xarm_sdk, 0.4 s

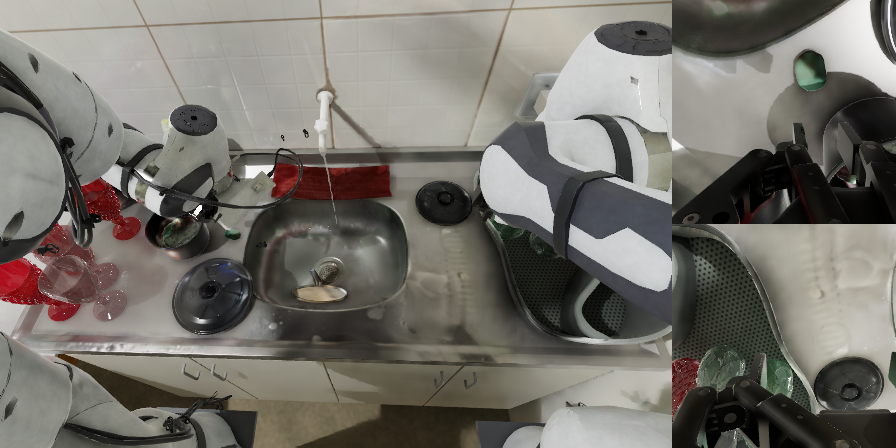R 352 -249 381, 9 -2 -100, 25 97 0, 88. L 486 344 224, 16 25 -96, -85 53 0, 29. Camera 2 -1 914, 55 8 -83, 4 -100 -7
right.set_servo_cartesian([352.3, -249.1, 381.4, -179.9, 5.1, 165.4])
right.set_gripper_position(849)
left.set_servo_cartesian([486.1, 344.2, 224.4, -180.0, 17.2, -121.9])
left.set_gripper_position(283)

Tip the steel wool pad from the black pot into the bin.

right.set_gripper_position(850)
left.set_servo_cartesian([489.9, 368.1, 247.2, -183.2, 30.7, -132.7])
left.set_gripper_position(287)
